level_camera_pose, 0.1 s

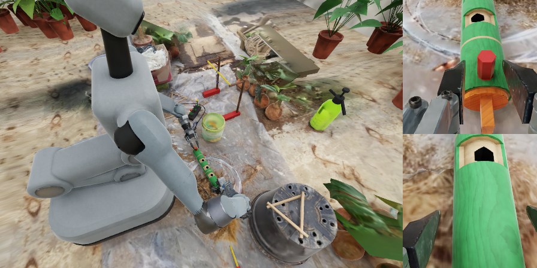R 90 1121 437, -35 68 64, 88 0 48, 75. L -37 1083 679, 42 47 -77, -89 2 -46, 32. Camera 1149, 0 80 60, 100 0 0
R523780359465568564588500548075 L491771420542547423411502454032

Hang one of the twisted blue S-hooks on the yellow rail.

R523778358465568564588500548076 L489769421541547422411502454032
